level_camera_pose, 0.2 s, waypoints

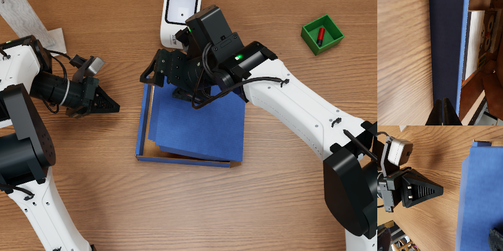R -83 746 340, -74 67 9, 67 74 -5, 83. L -198 841 331, 79 61 -8, 61 -79 -5, 0. Camera 905, -4 95 32, 100 4 0
R479686335426567509567574495083 L451710333579561492561421495000

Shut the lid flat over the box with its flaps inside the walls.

R479691334428569508569572494084
